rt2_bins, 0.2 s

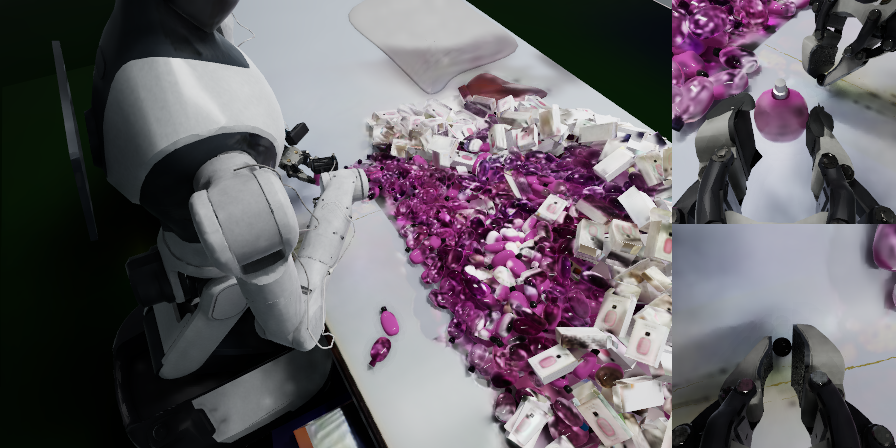R 272 43 38, 12 47 -88, 97 -24 0, 13. L 263 143 77, 55 -80 -24, -83 -56 0, 37. Camera -25 -573 919, 25 52 -82, 90 -45 0

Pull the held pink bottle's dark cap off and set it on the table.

0 128 129 120 127 129 128 255 128 128 128 128 128 128 255
